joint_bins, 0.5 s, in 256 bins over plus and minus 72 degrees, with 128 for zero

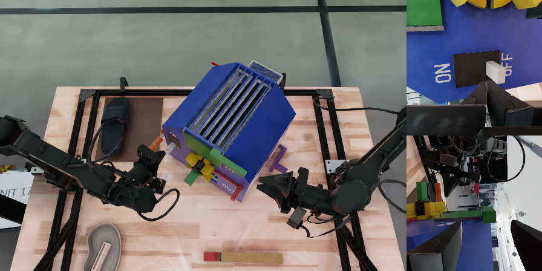R joints 44 61 37 19 60 -82, -86 -140 304, 30 95 -4, 9 2 100, 42. L joints -21 81 47 -23 -66 36, 37 129 187, 77 -54 -34, -27 20 -94, 0. Camera -299 -2 1020, 43 1 -90, 1 -100 -1

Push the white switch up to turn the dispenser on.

135 125 130 113 135 143 135 130 132 120 143 129 131 0
